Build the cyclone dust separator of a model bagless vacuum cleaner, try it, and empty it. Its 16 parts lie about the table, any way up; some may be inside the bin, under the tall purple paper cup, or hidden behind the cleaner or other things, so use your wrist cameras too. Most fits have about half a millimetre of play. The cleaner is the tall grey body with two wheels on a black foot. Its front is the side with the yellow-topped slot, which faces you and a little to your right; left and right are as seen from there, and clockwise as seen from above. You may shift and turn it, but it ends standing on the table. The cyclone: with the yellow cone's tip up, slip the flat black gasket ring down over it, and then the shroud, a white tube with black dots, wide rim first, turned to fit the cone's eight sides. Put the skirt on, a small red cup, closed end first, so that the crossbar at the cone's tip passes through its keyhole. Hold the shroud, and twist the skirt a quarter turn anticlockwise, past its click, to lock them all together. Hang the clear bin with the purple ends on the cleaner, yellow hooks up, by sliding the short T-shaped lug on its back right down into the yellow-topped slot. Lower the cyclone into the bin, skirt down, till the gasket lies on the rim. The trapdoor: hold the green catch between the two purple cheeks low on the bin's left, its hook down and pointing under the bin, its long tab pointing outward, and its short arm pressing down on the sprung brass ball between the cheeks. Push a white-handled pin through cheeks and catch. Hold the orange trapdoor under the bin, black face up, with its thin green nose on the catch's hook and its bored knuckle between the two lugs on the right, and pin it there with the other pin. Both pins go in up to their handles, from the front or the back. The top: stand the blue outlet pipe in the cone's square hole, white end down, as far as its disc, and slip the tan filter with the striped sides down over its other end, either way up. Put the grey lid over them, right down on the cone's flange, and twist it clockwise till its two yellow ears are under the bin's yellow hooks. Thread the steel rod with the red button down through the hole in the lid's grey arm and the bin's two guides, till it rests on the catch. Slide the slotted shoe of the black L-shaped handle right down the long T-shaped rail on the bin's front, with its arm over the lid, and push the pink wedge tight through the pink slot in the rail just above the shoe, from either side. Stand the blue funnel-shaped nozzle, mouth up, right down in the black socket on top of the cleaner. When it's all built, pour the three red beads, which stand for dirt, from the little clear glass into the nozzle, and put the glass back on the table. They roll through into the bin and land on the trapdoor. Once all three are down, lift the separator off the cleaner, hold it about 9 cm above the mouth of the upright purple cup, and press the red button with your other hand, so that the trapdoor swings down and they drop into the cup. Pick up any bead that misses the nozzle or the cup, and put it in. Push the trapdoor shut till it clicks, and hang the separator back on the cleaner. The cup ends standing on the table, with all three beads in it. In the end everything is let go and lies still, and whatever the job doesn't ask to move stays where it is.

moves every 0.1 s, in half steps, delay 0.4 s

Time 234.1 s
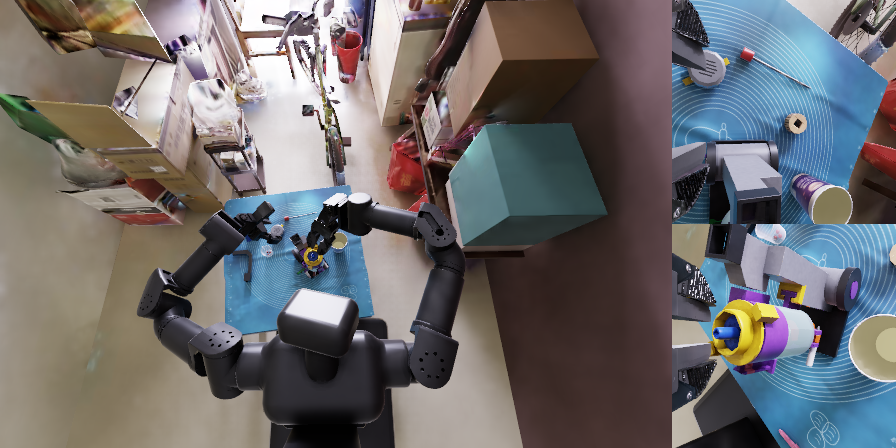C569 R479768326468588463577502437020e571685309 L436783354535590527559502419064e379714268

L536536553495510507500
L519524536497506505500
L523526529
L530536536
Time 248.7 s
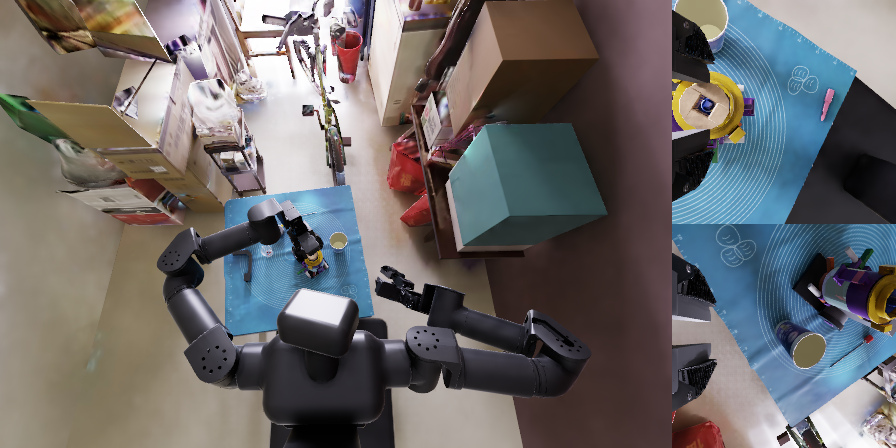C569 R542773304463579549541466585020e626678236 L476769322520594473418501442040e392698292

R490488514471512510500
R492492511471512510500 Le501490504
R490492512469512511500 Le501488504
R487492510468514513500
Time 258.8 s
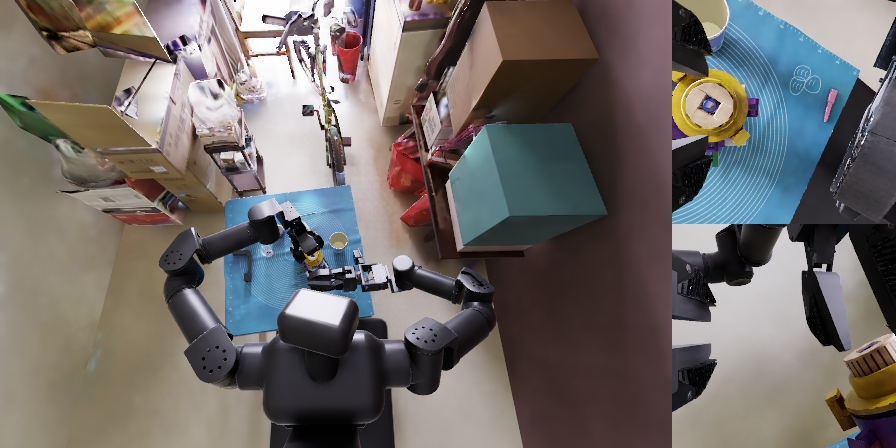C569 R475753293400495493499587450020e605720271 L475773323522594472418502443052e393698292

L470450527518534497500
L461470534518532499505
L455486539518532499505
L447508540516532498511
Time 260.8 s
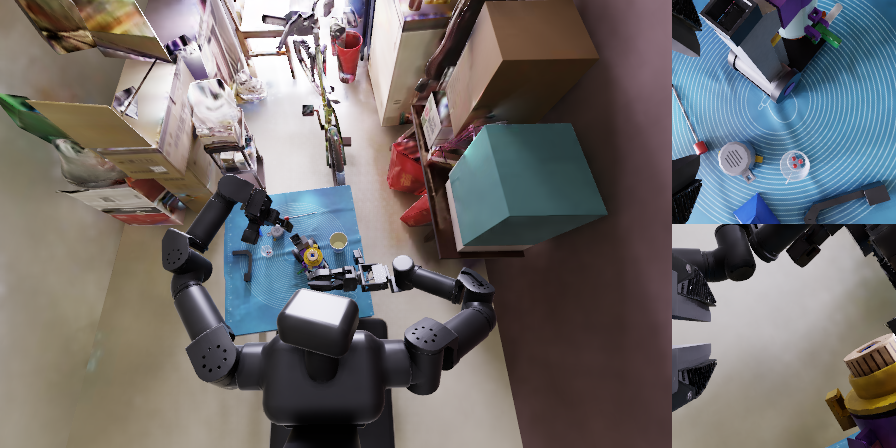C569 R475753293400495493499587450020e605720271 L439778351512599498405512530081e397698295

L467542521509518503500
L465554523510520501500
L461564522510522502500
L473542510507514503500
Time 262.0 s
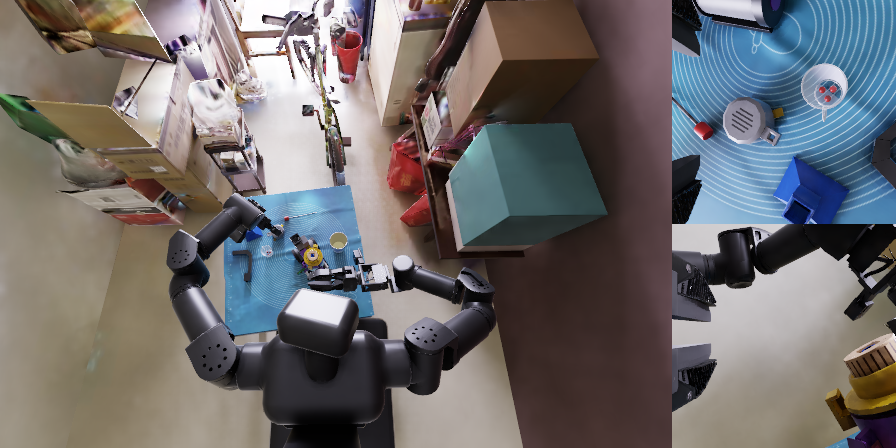C569 R475753293400495493499587450020e605720271 L426807363517598510424507565081e395702292

L496526499502508500500
L495524497502506500500
L500522500504508499500
L499524496502508500500
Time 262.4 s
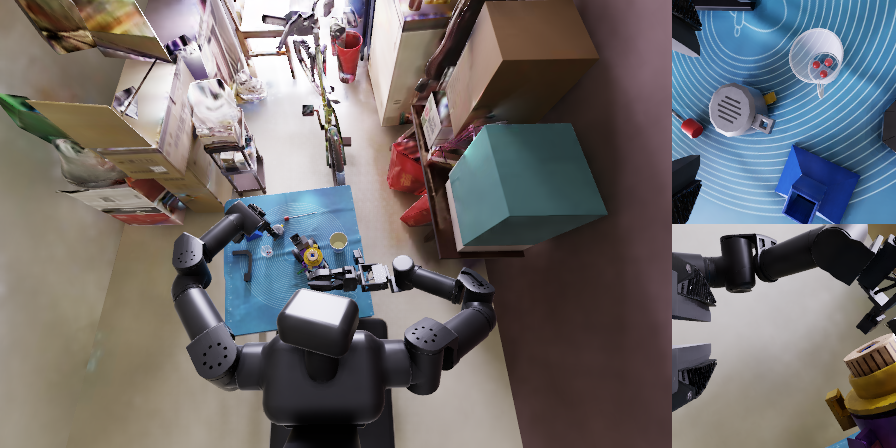C569 R475753293400495493499587450020e605720271 L425815365519597513431503573081e396706292

L499520496
L499516496500504500500
L499514496500504502500
L500514498502504502500
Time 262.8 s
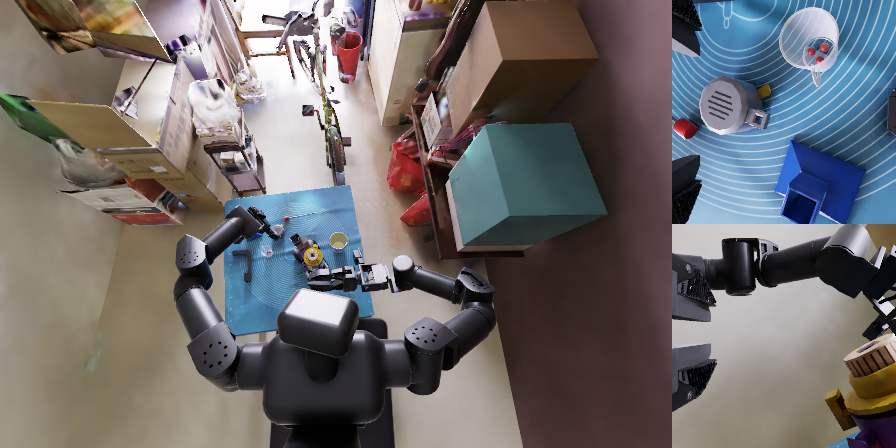C569 R475753293400495493499587450020e605720271 L424820365520597515435502576081e397708291

L500514498502506500500
L497514496
L497510496
L502506498
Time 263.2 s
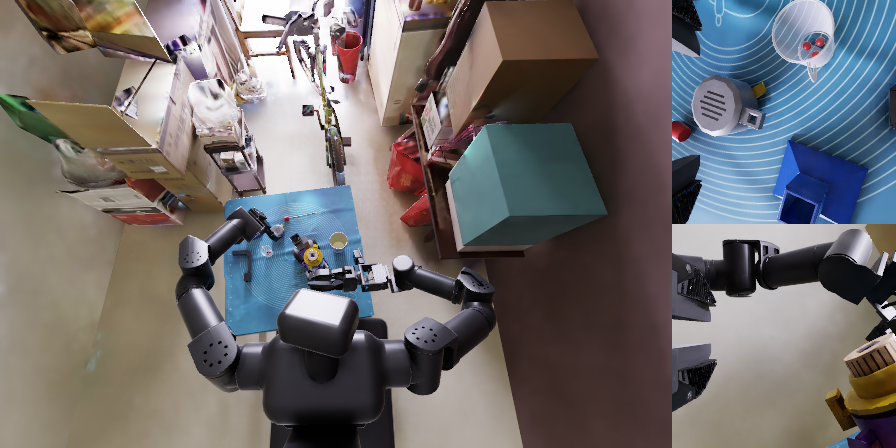C569 R475753293400495493499587450020e605720271 L424822365520597515437501578081e398709291

L502504498
L501504496
L499504496
L499502496
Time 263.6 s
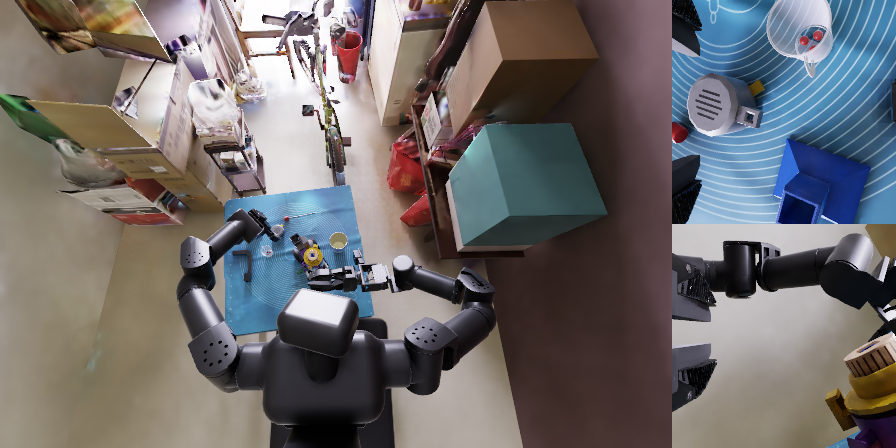C569 R475753293400495493499587450020e605720271 L424824366521597515438501579081e398710291

hold
hold
L498502498
L498502498
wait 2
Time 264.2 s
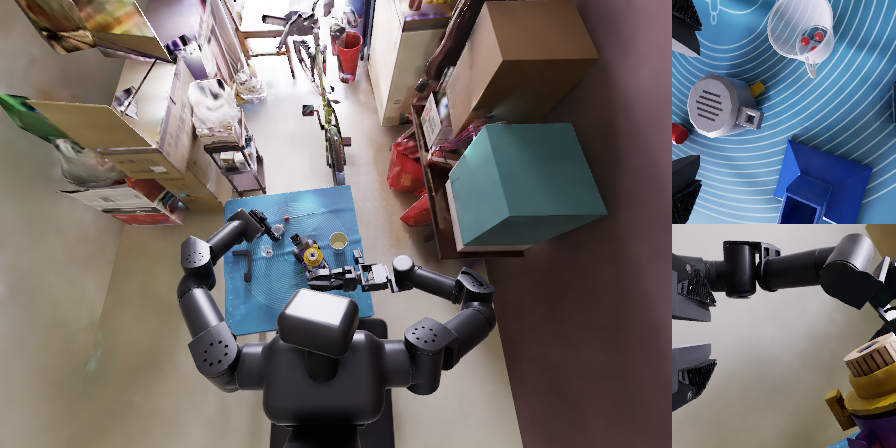C569 R475753293400495493499587450020e605720271 L424824365521597515439501579081e399710291

hold
L502518502
L507532503
L508526499
L506520499
L505520503
L506524501
L504518499
L504514499
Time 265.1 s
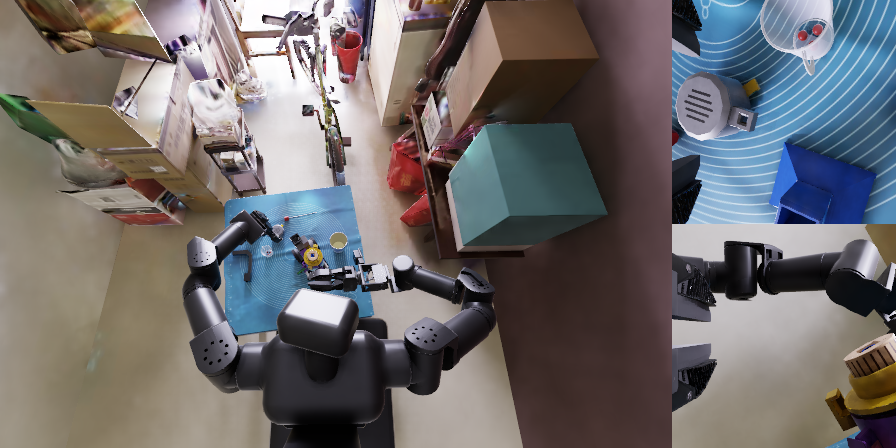C569 R475753293400495493499587450020e605720271 L425828366521597515439501579081e402713292

L504512499
L504512499
L502508500
L504506499
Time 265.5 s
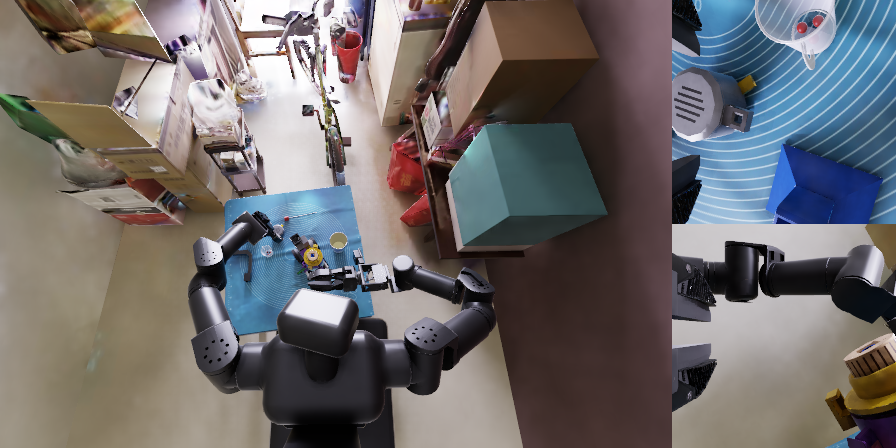C569 R475753293400495493499587450020e605720271 L425832367521597515439501579081e405715292

L504508501
L504512501
L502508500
L502504498
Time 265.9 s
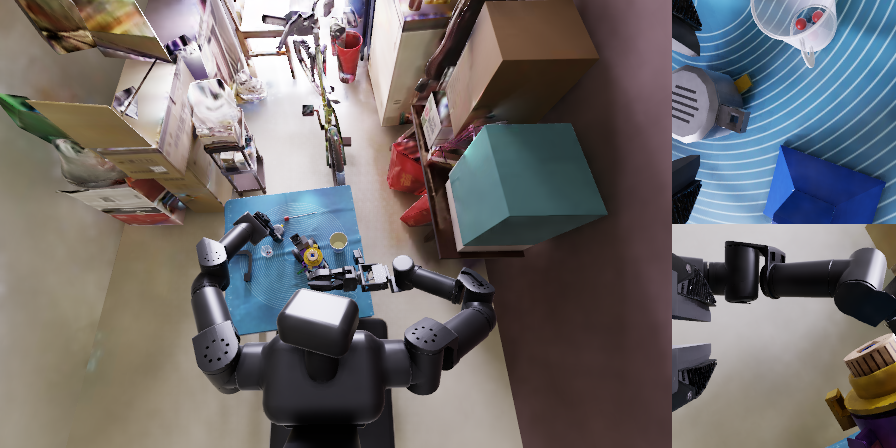C569 R475753293400495493499587450020e605720271 L426834367521597515439501579081e407717293

L502500500502500500460
L502500500502500500460
L502500498500500500460
L502500500500500500460
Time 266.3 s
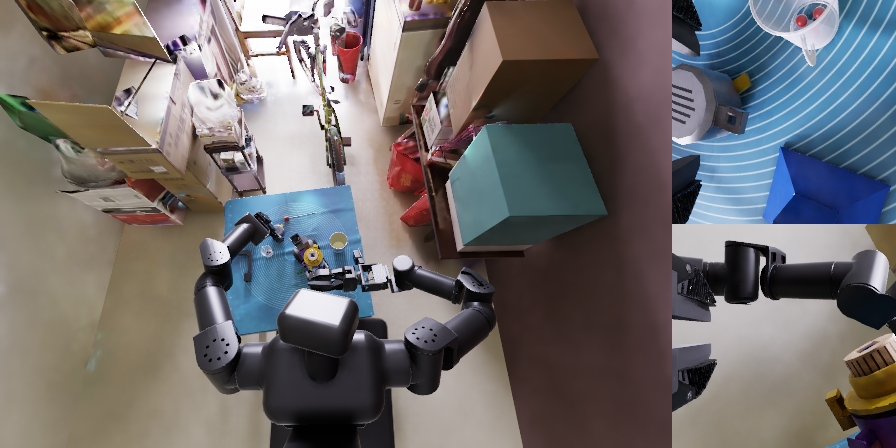C569 R475753293400495493499587450020e605720271 L426835367521597515439501579081e409718293

L500496502500498498460
L502496500500500498460
L502498500500500500460
hold
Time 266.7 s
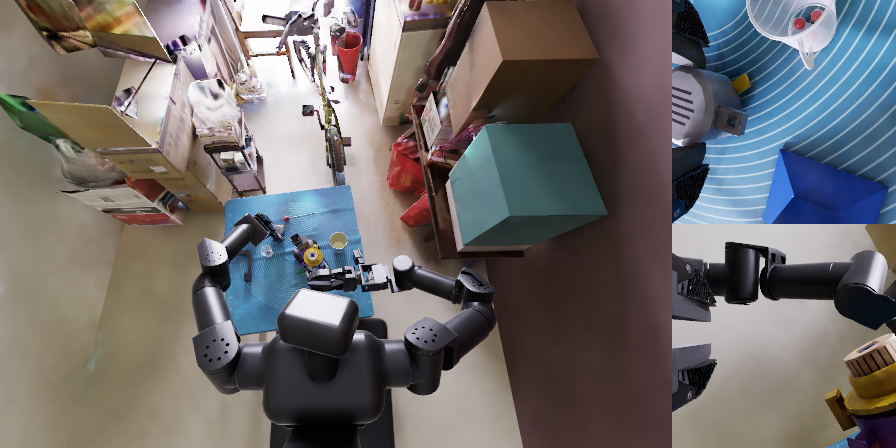C569 R475753293400495493499587450020e605720271 L426835367521597516439500579064e407717292

hold
hold
hold
hold
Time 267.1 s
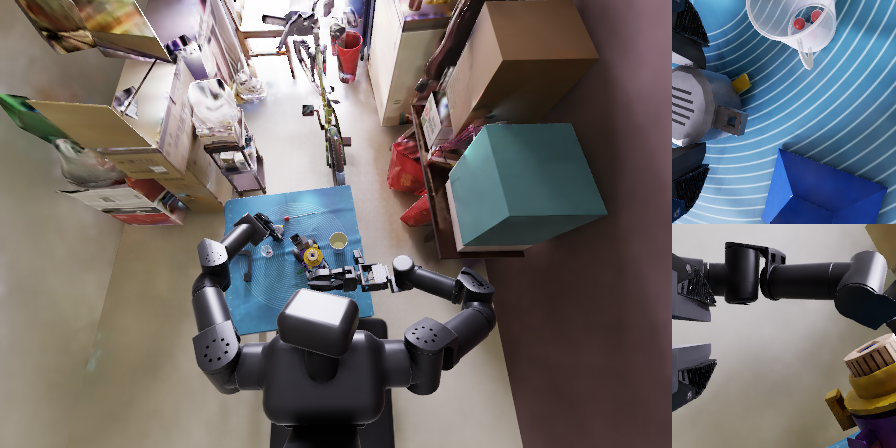C569 R475753293400495493499587450020e606720270 L426835367521597516439500579064e407717292

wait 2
R497510494510508497500 L500484500
R494520487521514493500 L500470500
R495518479525514492500 L496464503
R493516479525516492500 L496464503
R493516481525516494500 L492462501503498495490
R493516477523516494500 L484460502507496493490
R495520479523516493500 L469450497513494490490
R494518477521514493500 L464440491518492485490
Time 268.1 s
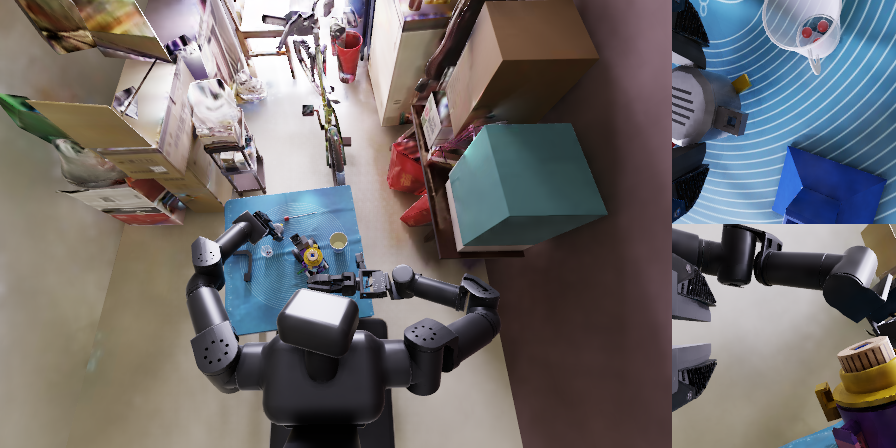C569 R474759291400501502501594465020e608719266 L426829366521597516439500579064e402714292

R496510484514508496500 L473456494514492488490
R498510486512508496500 L486456486512490488490
R496514488517510493500 L499442478514490484490
R495516482513510494500 L489438477514488484490
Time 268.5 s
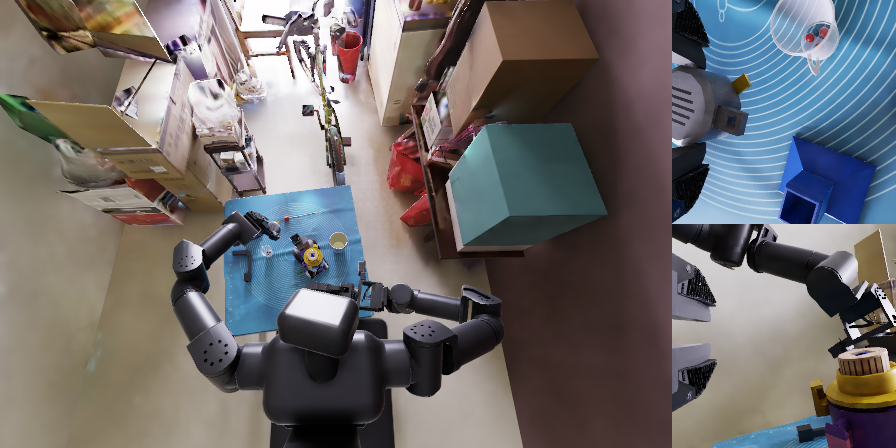C569 R472763288401505515503599484020e610721260 L423820366526594523437498577064e392709287

R496506488506506499500 L498440474512486486490
R499500494 L511438468510486486490
L517438467508486487490
L521442467506486487490
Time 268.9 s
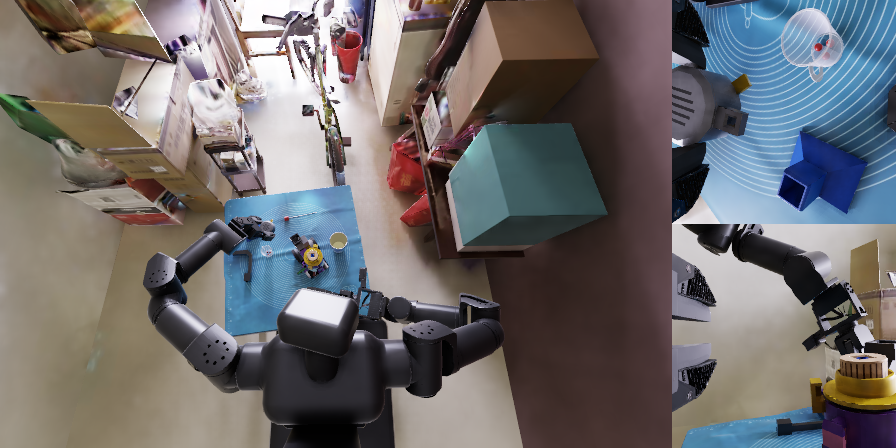C569 R472766286403508522507600495020e610723256 L420809363532588535431497572064e379704275

L527444466504486487490
L529444465504486489490
L531446465503486491490
L535450462501486492490
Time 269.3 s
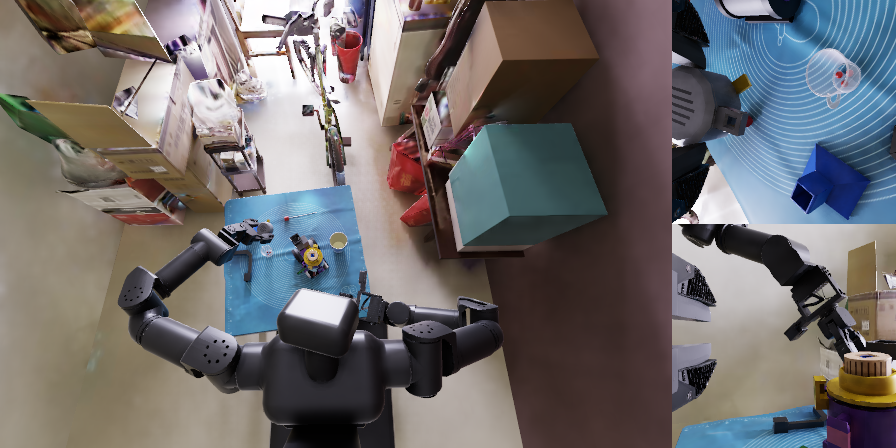C569 R472767285403508524507600496020e610724255 L422797358536582544423499564064e371699264

L537452462499488492490
L539452462497488494490
L539452464497486494490
L541452466497486494490
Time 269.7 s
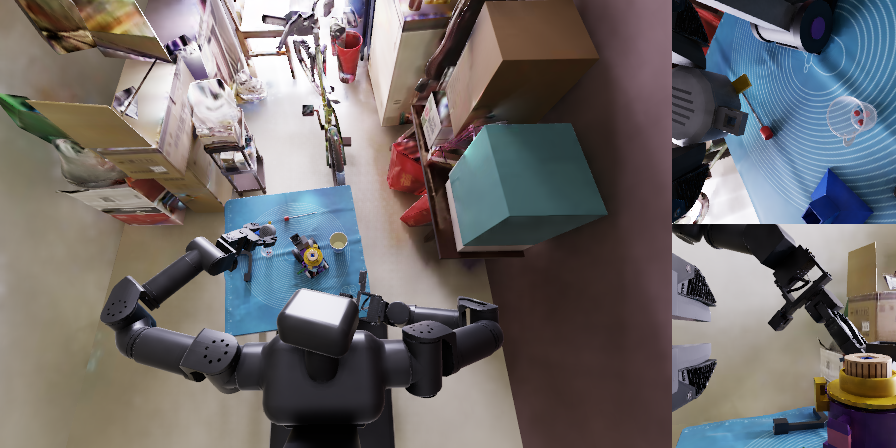C569 R472766285403507524507600496020e610724255 L428786351536579550417502556064e367695256

L541456466495486497490
L547456465494488499490
L547458465492488499490
L553462464490490499490
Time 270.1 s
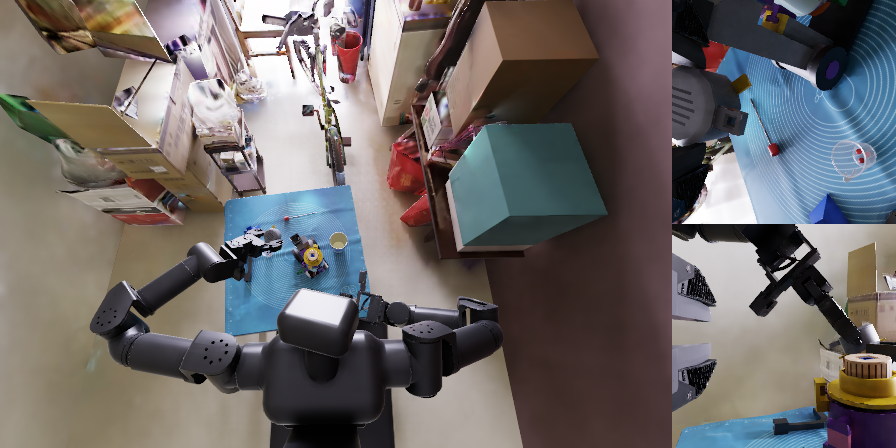C569 R472766285403507524507600496020e610724255 L436776343534578552412507547064e365692252

L556466465488490500490
L558468467488490502490e515526536
L562478469486490504490e526540553
L570490465483492507490
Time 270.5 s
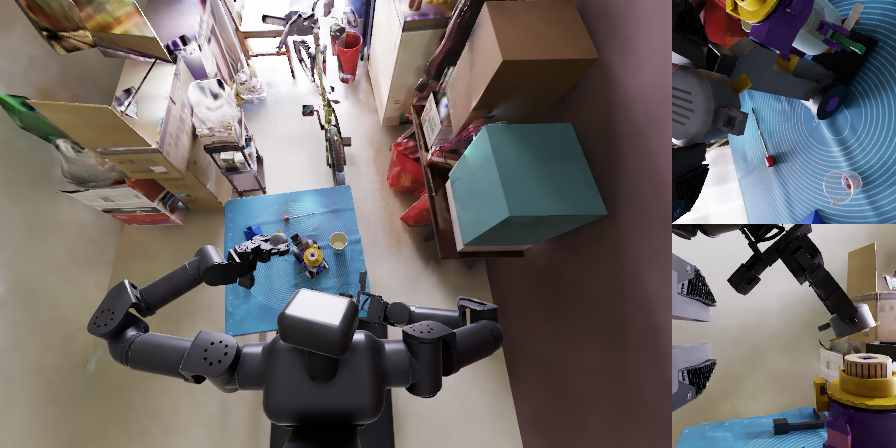C569 R472766285403507524507600496020e610724255 L445768335528581551408509537064e365691254

L570494467483492507490
L564504478483494509490
L554516484483498511490
L545518489487498508490
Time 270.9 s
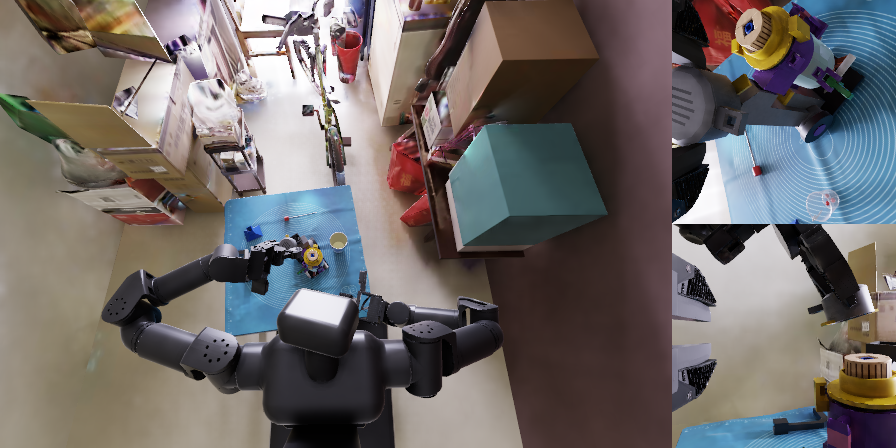C569 R472766285403507524507600496020e610724255 L456763328521587544404509528064e370696263

L535516491491498507490
L519510495493498505490
L516510498494500503490
L512512500495498505490
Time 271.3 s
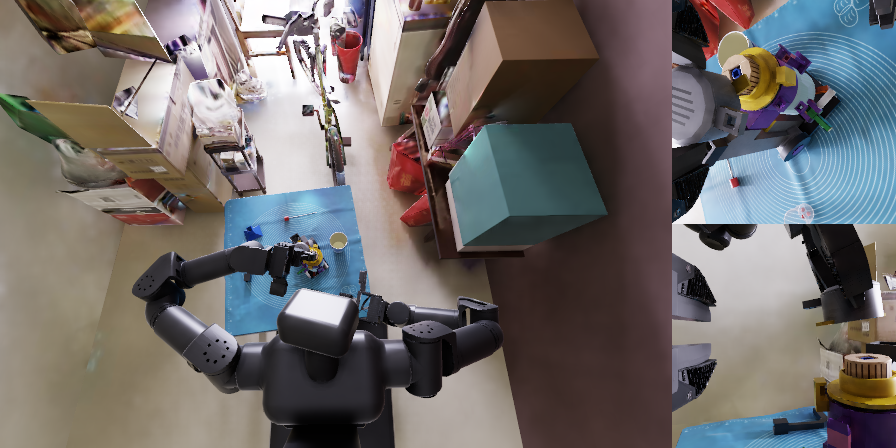C569 R472766285403507524507600496020e610724255 L467764324513593535403505524064e379703277

L514514498495498505490
L512512498
L510510499496500503490
L508510499
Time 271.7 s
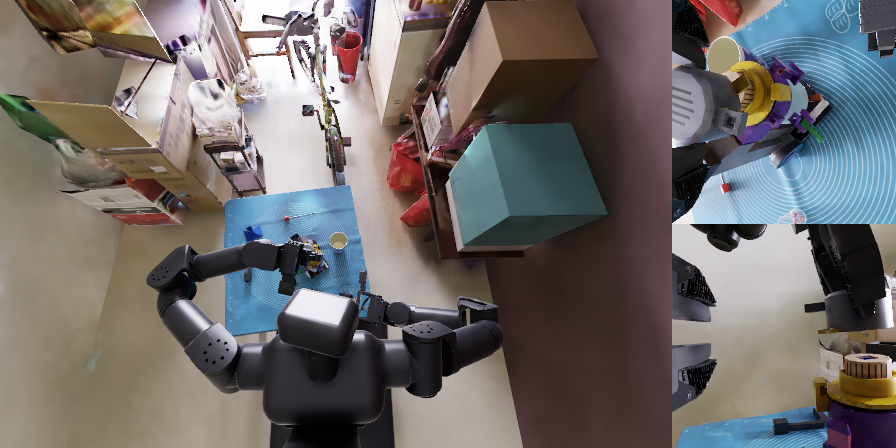C569 R472766285403507524507600496020e610724255 L472767323509595531403502523064e385705282

L508510499496500503490
L506510499e510488515
L506508499496500503490e508484515
hold
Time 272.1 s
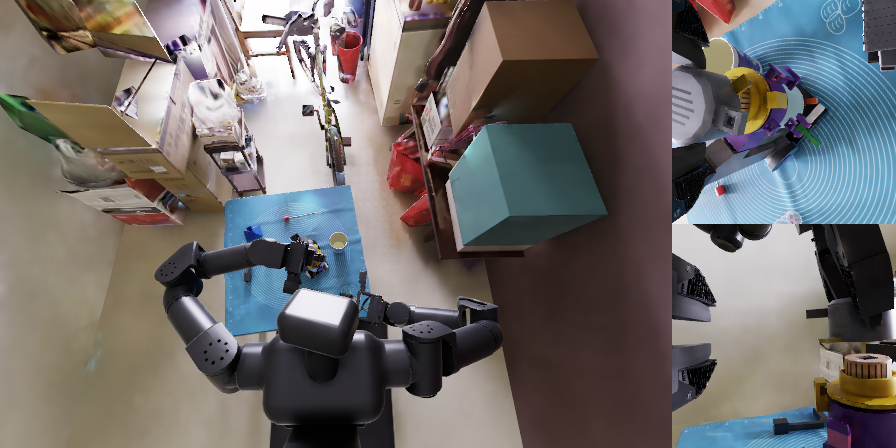C569 R472766285403507524507600496020e610724255 L474768323507596529403500523064e389706285

hold
hold
hold
hold
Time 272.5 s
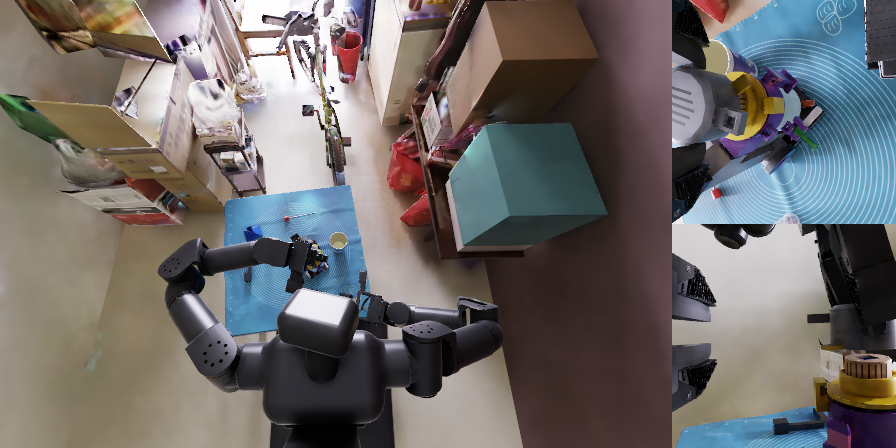C569 R472766285403507524507600496020e610724255 L476770323506596527403499524064e390705287

hold
L500506502
L500512502502498500490
L500518502
L502522498
L500516498
L500514498
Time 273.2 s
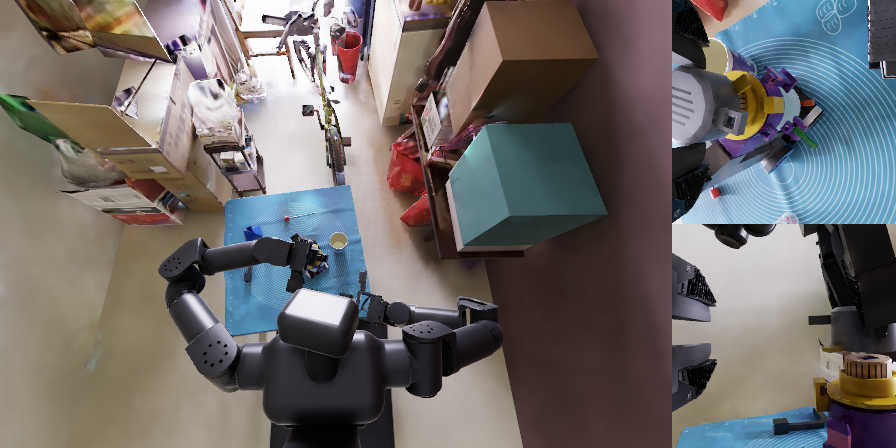C569 R472766285403507524507600496020e610724255 L476771323505596527403499523064e391705288

L500512500
L500512498e498492502
L502510498e499492504
L498508502
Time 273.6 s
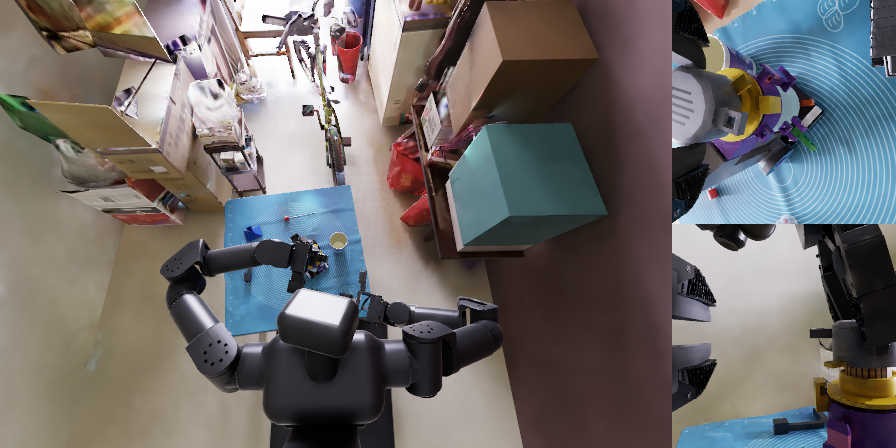C569 R472766285403507524507600496020e610724255 L476774323505596527403499523064e391706287

L500508502
L500510500
L500508498
L500504498
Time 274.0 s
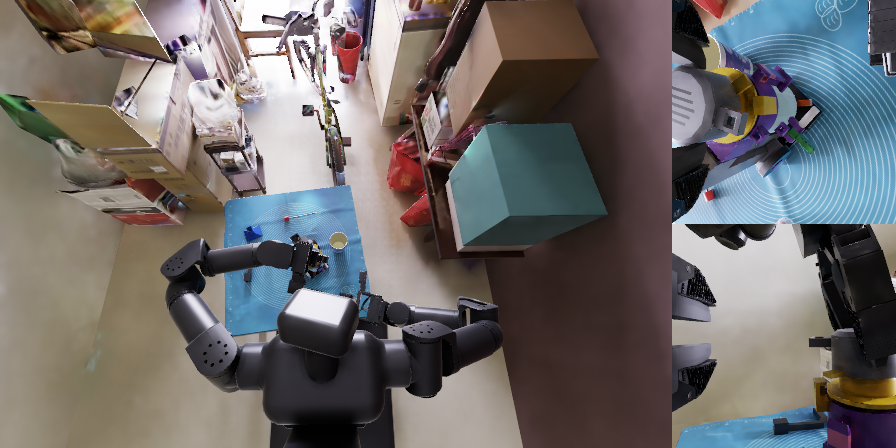C569 R472766285403507524507600496020e610724255 L476776323505596527403499523064e391706287

hold
hold
L500506500
L500508500
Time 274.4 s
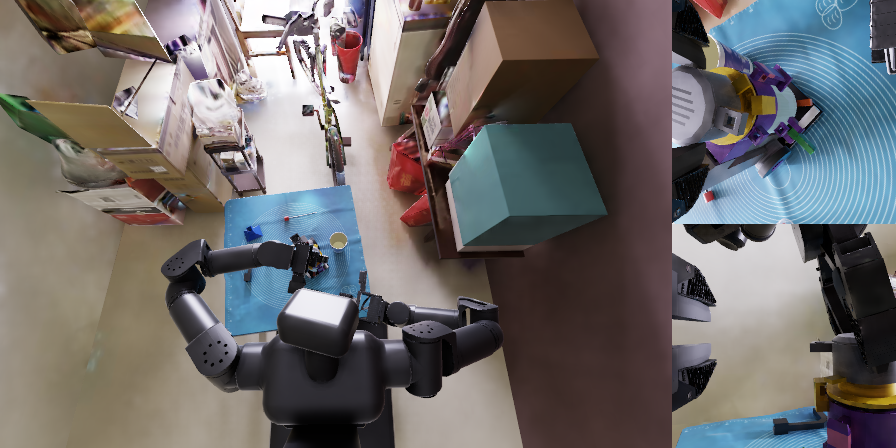C569 R472766285403507524507600496020e610724255 L476777323505596527403499523064e391706287

L500510500
L500512500
L500510498
L500508498
L500510500
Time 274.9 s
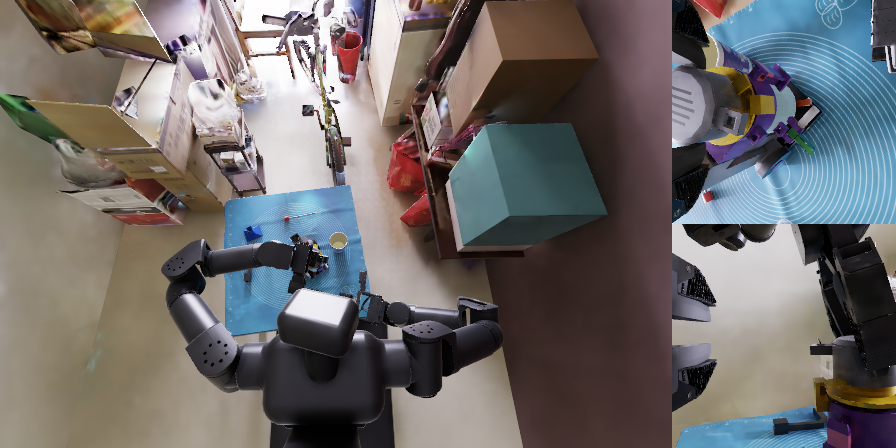C569 R472766285403507524507600496020e610724255 L475778323505596527403499523064e391707287

L500508500
hold
hold
hold
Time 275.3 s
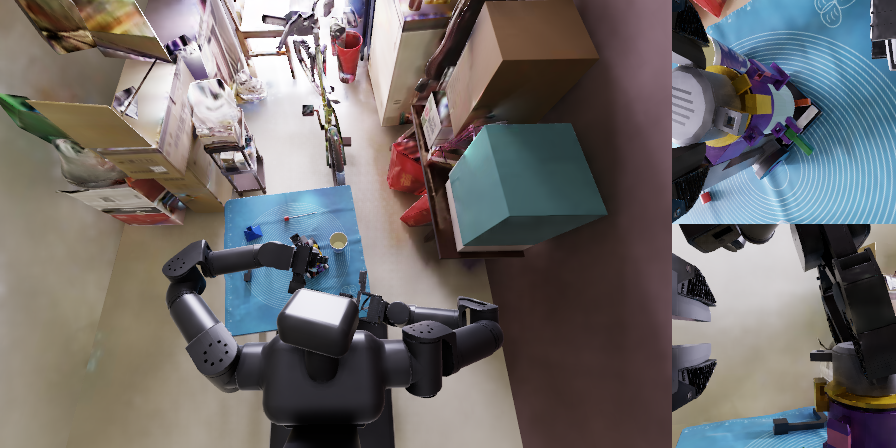C569 R472766285403507524507600496020e610724255 L475780323505596527403499523064e391707287

L502500500500508498490
L502500500498516500490
L498500500498518500490
L498500500500518500490
L496500501500518502490
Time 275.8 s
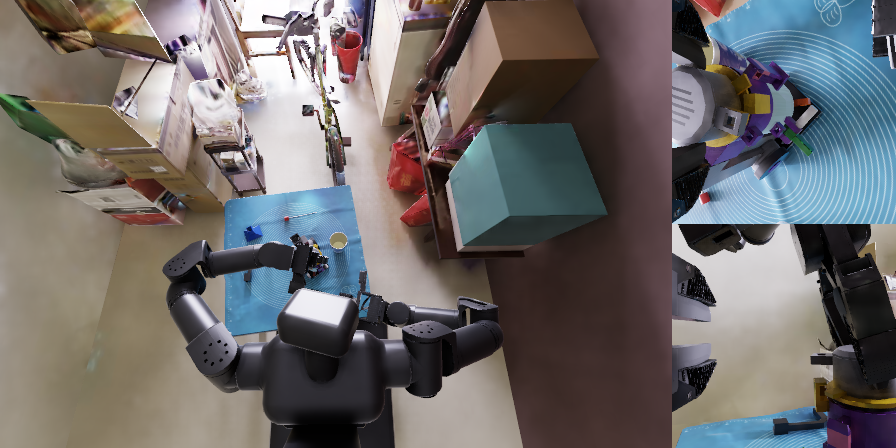C569 R472766285403507524507600496020e610724255 L476780323506596527403499524064e391707287

L496500501500518502490
L498500502500518500490
L498500502500518500490
L498500500500518502490
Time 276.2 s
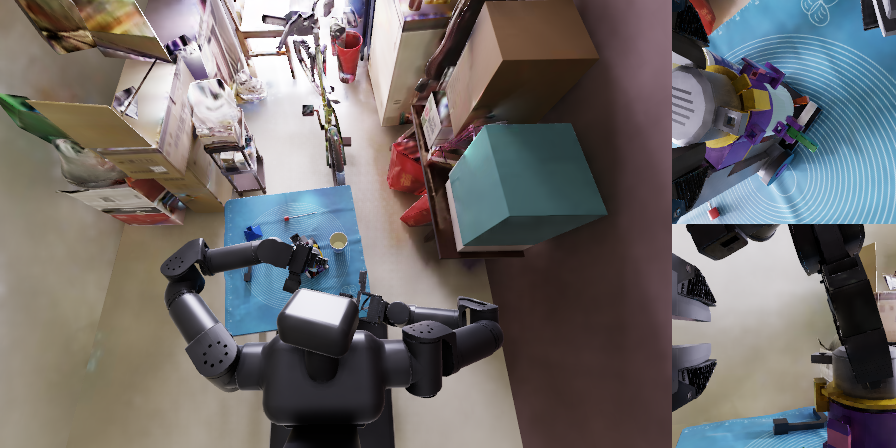C569 R472766285403507524507600496020e610724255 L476780323509596526407499536064e391705288

L498500500500518502490
L498500500500518500490
L498500500500520500490
L498500500500520502490
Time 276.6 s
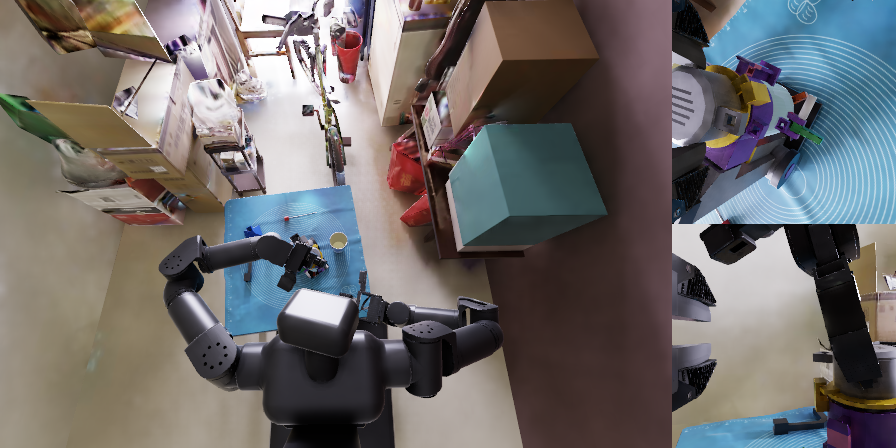C569 R472766285403507524507600496020e610724255 L476780323513596524413499549064e391703289

L498500500500518502490
L498500500500510500490
hold
hold
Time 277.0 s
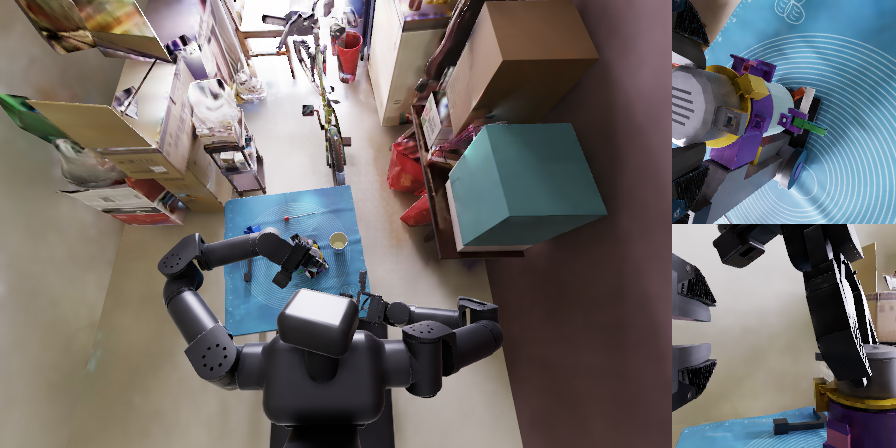C569 R472766285403507524507600496020e610724255 L476780323516596522420499560064e391701290

hold
L498500502500500500514
L498500502500500502514
L500500500500500502512
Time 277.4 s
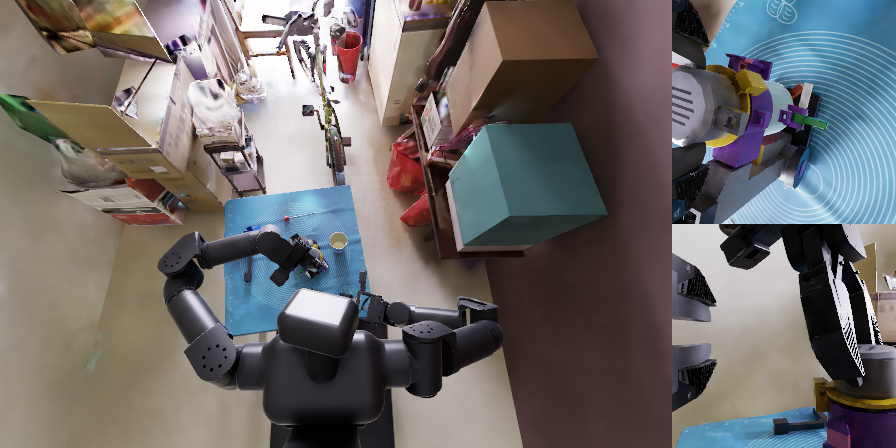C569 R472766285403507524507600496020e610724255 L476780323517596521424499565064e392700290

L502498500500500500507
hold
hold
hold
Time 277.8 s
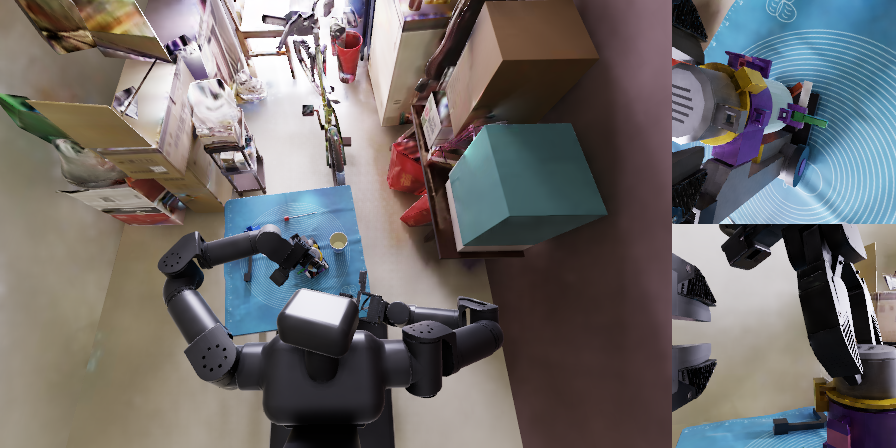C569 R472766285403507524507600496020e610724255 L476780323516596521424498565072e392700290

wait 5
L497484496
L495468493
L491452493
L489446492
L479454495500482498500
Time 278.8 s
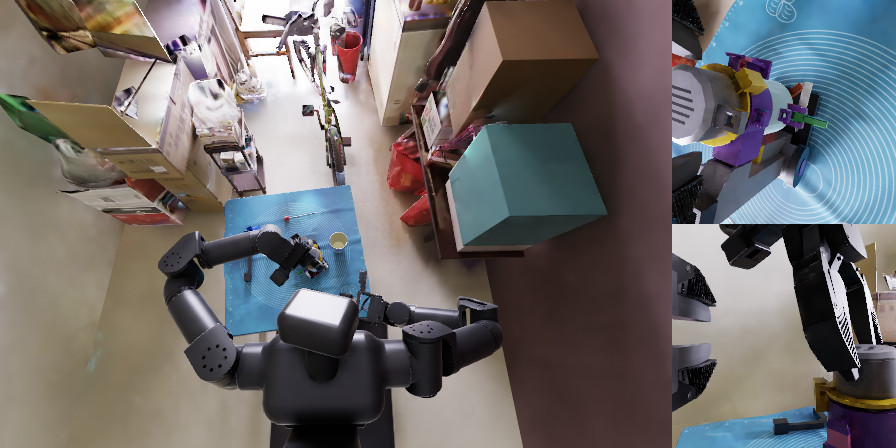C569 R472766285403507524507600496020e610724255 L476780323516596521424499565077e391700290

L471468498497466494500
L467478499495462493500
L468482501495462495500
L468484503495462495500
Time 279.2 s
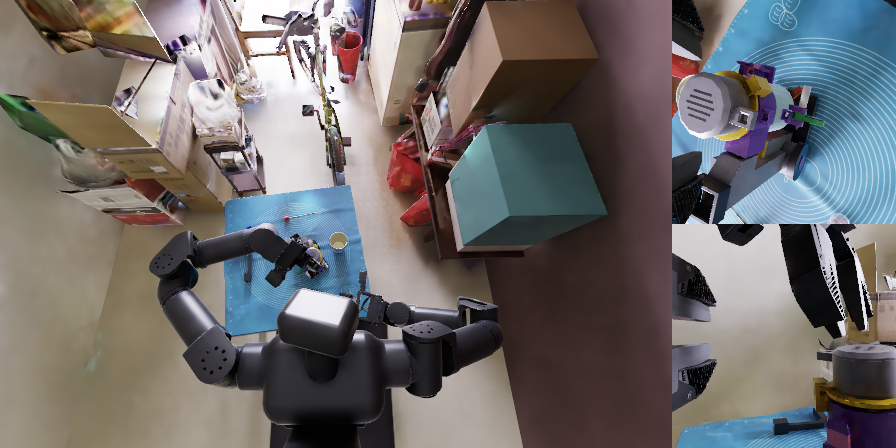C569 R472766285403507524507600496020e610724255 L474771321516596521422499563077e388696289

L470488502495464493500e472512464
L471490506497462492500e475514465
L473494506497462492500
L471496508495462495500
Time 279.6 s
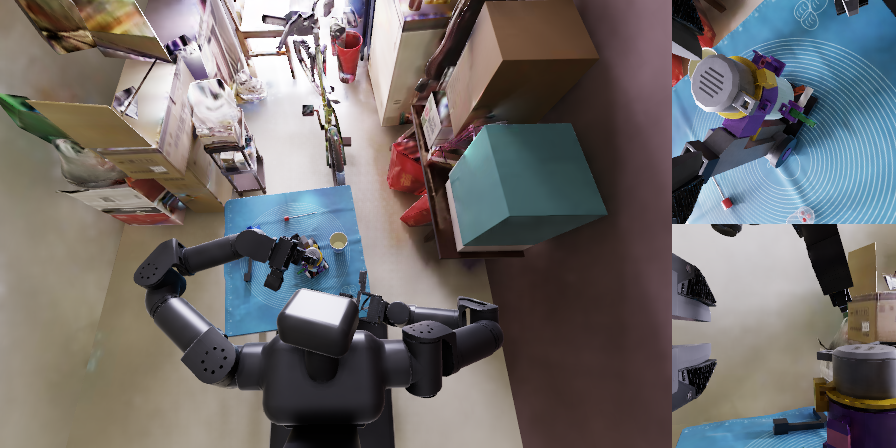C569 R472766285403507524507600496020e610724255 L467765321514596523408504539077e382695282

L471498510495462495500
L473500512497462492500
L473504512497462492500
L473506512497464492494
